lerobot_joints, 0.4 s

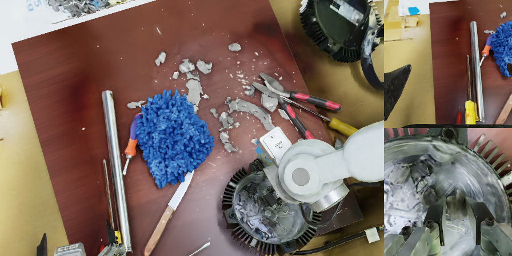R joints -17 47 -77 101 114 -17 53, 255 -153 32, 6 1 -100, 21 -98 1, 23. L joints 114 -74 -30 -123 -10 14 -2, 308 213 209, 82 -12 -57, -15 -99 -1, 101. Camera 121 82 1194, 27 -11 -96, -37 -93 0
{"right_j1.pos": -16.5, "right_j2.pos": 46.9, "right_j3.pos": -76.7, "right_j4.pos": 101.0, "right_j5.pos": 113.6, "right_j6.pos": -17.2, "right_j7.pos": 53.0, "right_grip.pos": 23, "left_j1.pos": 114.2, "left_j2.pos": -73.8, "left_j3.pos": -29.9, "left_j4.pos": -122.8, "left_j5.pos": -9.9, "left_j6.pos": 14.1, "left_j7.pos": -1.6, "left_grip.pos": 100}

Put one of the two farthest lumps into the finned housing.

{"right_j1.pos": -14.9, "right_j2.pos": 46.0, "right_j3.pos": -76.0, "right_j4.pos": 103.3, "right_j5.pos": 115.4, "right_j6.pos": -18.3, "right_j7.pos": 54.9, "right_grip.pos": 35, "left_j1.pos": 114.2, "left_j2.pos": -73.8, "left_j3.pos": -29.9, "left_j4.pos": -122.8, "left_j5.pos": -9.9, "left_j6.pos": 14.1, "left_j7.pos": -1.6, "left_grip.pos": 100}
